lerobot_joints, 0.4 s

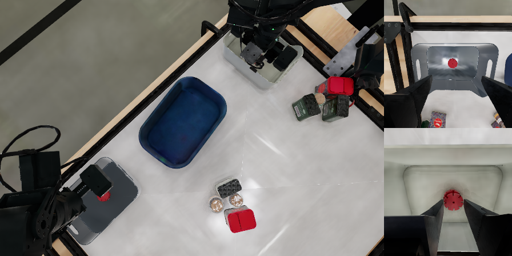R joints -58 99 61 -53 0 -63, 244 -311 37, -3 0 -100, 100 8 -3, 30. L joints 53 98 83 -73 -3 -37, 261 277 141, 7 1 -100, 0 -100 -1, 79. Camera 140 48 755, 11 -10 -99, -70 -72 -1
{"right_j1.pos": -58.3, "right_j2.pos": 99.2, "right_j3.pos": 60.6, "right_j4.pos": -52.8, "right_j5.pos": -0.1, "right_j6.pos": -63.3, "right_grip.pos": 38, "left_j1.pos": 53.2, "left_j2.pos": 98.0, "left_j3.pos": 83.3, "left_j4.pos": -72.8, "left_j5.pos": -3.4, "left_j6.pos": -36.6, "left_grip.pos": 100}

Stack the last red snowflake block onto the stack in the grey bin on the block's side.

{"right_j1.pos": -58.4, "right_j2.pos": 99.4, "right_j3.pos": 58.9, "right_j4.pos": -50.3, "right_j5.pos": -0.2, "right_j6.pos": -63.4, "right_grip.pos": 36, "left_j1.pos": 53.2, "left_j2.pos": 98.0, "left_j3.pos": 83.3, "left_j4.pos": -72.8, "left_j5.pos": -3.4, "left_j6.pos": -36.6, "left_grip.pos": 100}
